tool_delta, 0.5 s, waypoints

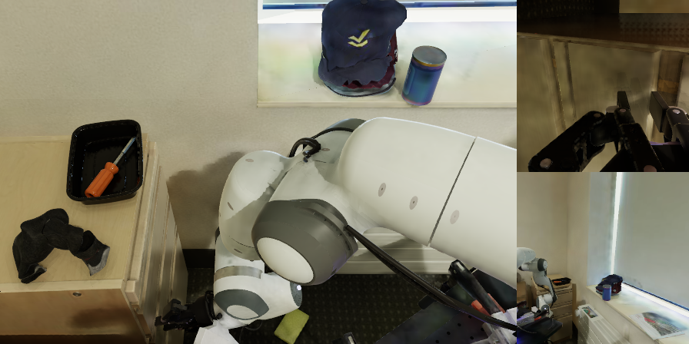R -214 1007 426, -84 54 2, -54 -84 1, 27. Camera 741, 0 75 66, 100 0 0

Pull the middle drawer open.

R499450450501505498499
